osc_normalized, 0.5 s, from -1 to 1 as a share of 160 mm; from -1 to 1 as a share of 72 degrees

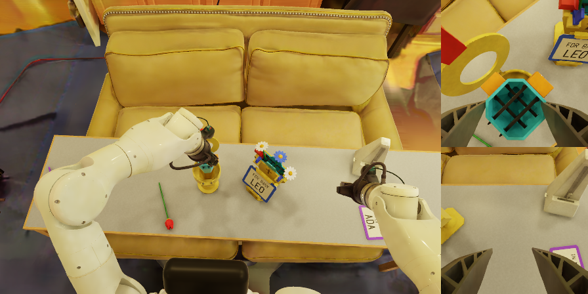R 386 -434 469, 50 -1 -87, -2 -100 0, 44. L 486 45 452, 19 -17 -97, -62 -78 1, 62. Camera 12 -34 1450, 46 2 -89, 4 -100 -1

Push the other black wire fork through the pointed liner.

[0.000, 0.000, 0.000, 0.000, 0.000, 0.000, -0.04, 0.000, 0.005, -0.359, 0.000, 0.000, 0.000, 0.51]
